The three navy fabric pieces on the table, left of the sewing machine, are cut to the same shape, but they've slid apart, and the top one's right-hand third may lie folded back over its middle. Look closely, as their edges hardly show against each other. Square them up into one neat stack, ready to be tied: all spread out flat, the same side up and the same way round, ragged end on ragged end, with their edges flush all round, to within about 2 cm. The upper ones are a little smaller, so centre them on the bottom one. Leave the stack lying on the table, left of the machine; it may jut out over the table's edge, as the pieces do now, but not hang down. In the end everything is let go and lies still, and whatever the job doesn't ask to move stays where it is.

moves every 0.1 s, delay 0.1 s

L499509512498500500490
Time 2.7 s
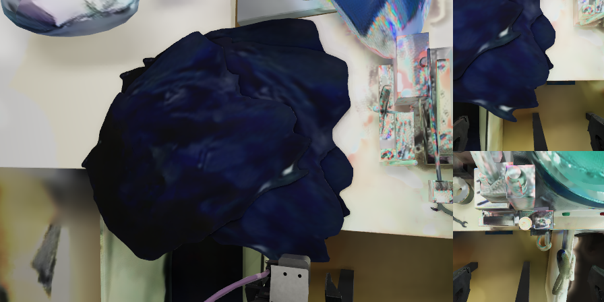C567 R617642206500588547600502497090 L476642210500588548600501497090

L498519523496501500490
L497527534494502500494
L497522529496501501500
L497521529497501501490
L497521530498501502490
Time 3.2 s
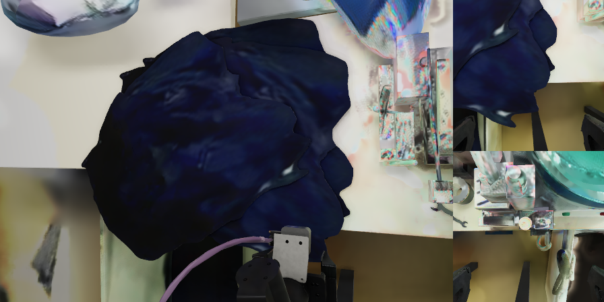C567 R617642206500588547600502497090 L476651219502592540600499496076

L496526535497501502495
L496521530
L496520530499501502491
L496518531499501502491
L496523536498502502494
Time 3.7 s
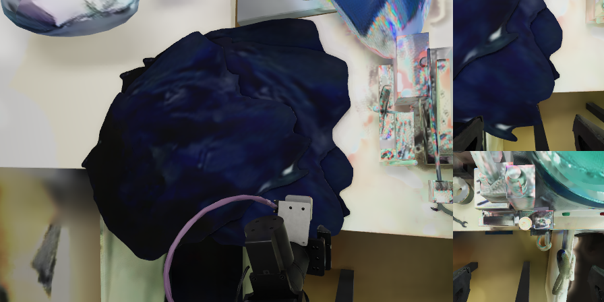C567 R617642206500588547600502497090 L475662229502594533600499495062

L496519531
L496520530499502502491
L496519531499502502491
L496523536498502502495
L497521528
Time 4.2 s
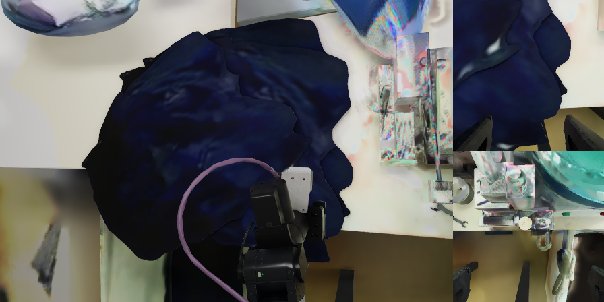C567 R617642206500588547600502497090 L473672240503596528600499493053

L497522527497502501491
L497522528498502502491
L497526534497502502495
L498524524497502502500
L498526524496502501491
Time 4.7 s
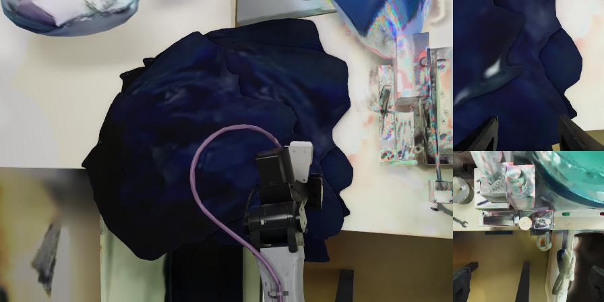C567 R617642206500588547600502497090 L472684251503597523600499492045

L497525525496502501491
L496528529496502501495
L498527520495502501500
L499525513494502501491
L500520510495501501491
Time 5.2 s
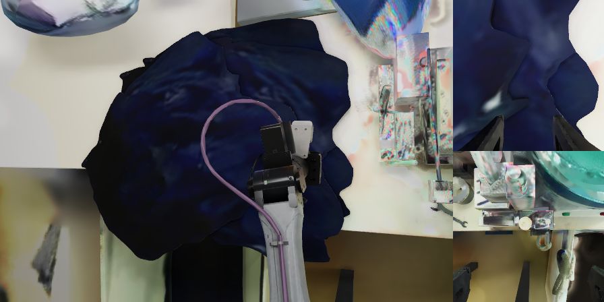C567 R617642206500588547600502497090 L471694261503598519600499490032

L500517512496501501495
L500517508495501501500
L500516505495501501500
L500514503495501501500
L500512502496501501500
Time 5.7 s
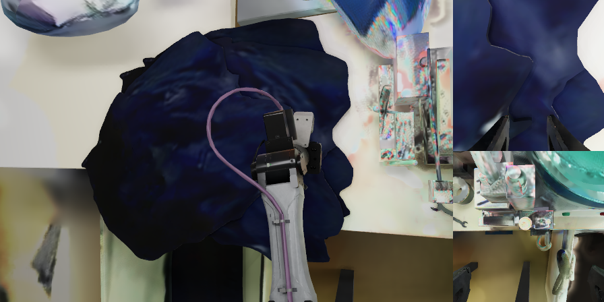C567 R617642206500588547600502497090 L471699266503599517599499490028

L500512502496501501500
L500512501496501501500
L500513502496501501500
L500511500496501501500
L501509499496502501500
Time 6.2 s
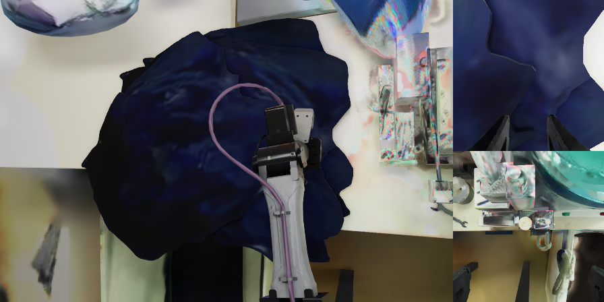C567 R617642206500588547600502497090 L470701268502599516599499490028

L501506497496501501500
L501505497497501501500
L501505496497501501500
L501506496497501501500
L501506497497501500500
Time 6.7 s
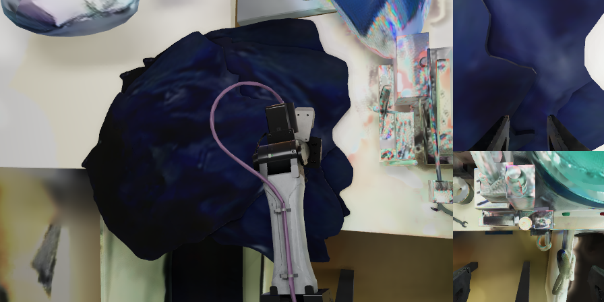C567 R617642206500588547600502497090 L471702268502599515599500489028

L500505498
L500503499
hold
L499498500
L499498501
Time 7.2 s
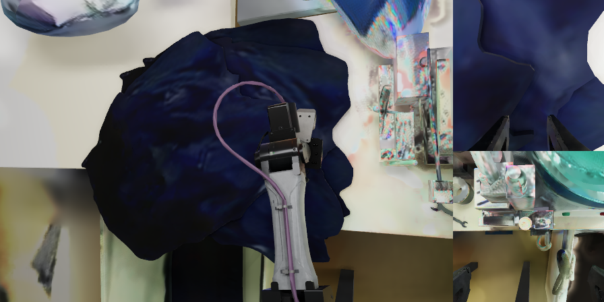C567 R617642206500588547600502497090 L471703268502599513599500488028

L499498501
L499498501
L500498501
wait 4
L501510503
L501522505
L501529505
L501536502
L502534499
L502526500
L501518501
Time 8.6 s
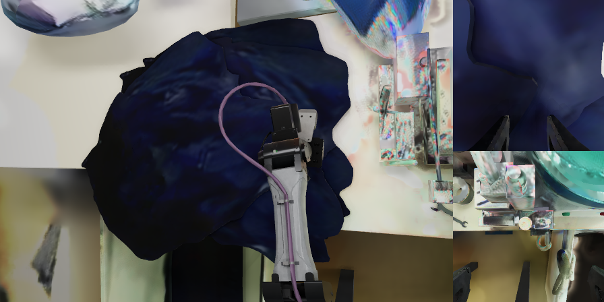C567 R617642206500588547600502497090 L471711268502599513599500488028

L501514501
L502513499
L502513498
L502512497
L502513496
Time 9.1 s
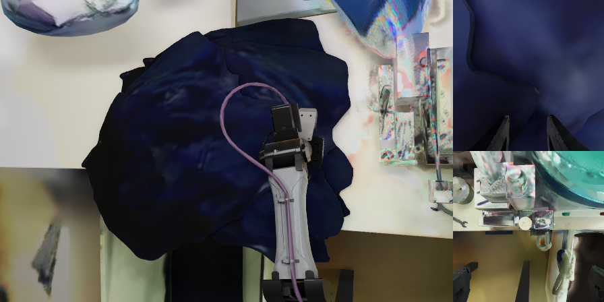C567 R617642206500588547600502497090 L471711269502599515599500488028

L502513496498500500472
L502511496498500500472
L501508497498500500489
L499507497498500500492
L500506497499500500492
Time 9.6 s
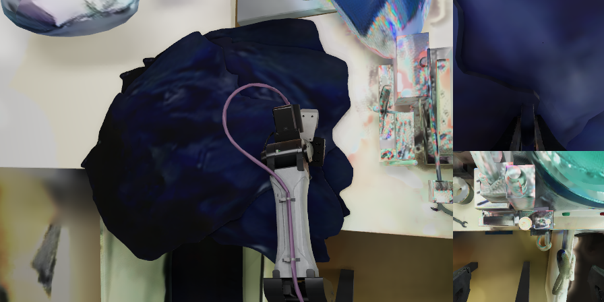C567 R617642206500588547600502497090 L471713269502599514599500488009

L500506497499500500492
L500487497
L500468497
L500468498
L500473499
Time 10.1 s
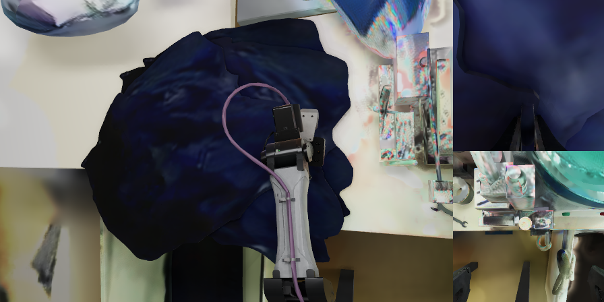C567 R617642206500588547600502497090 L471709269502599514599500488009

L500484497
L500487498
L500487499
L500487500
L500488501
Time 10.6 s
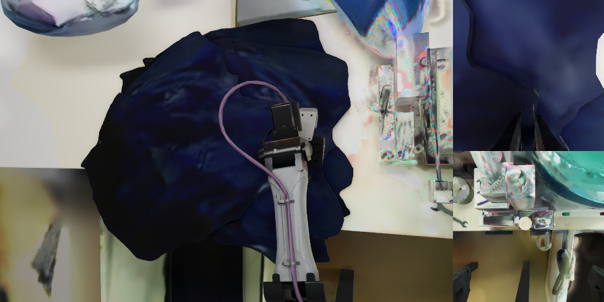C567 R617642206500588547600502497090 L471708269502599513599499488009

L499489501
L499491501
L500493502
L500493502
L500494502
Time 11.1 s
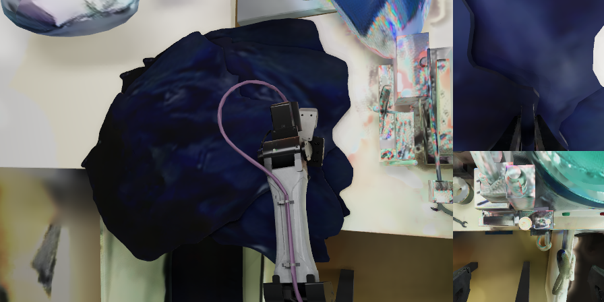C567 R617642206500588547600502497090 L471707268502599512599499488009

L499494502
L500495502
L500495502
L500495502
L500495501
L500496501
L500497500
hold
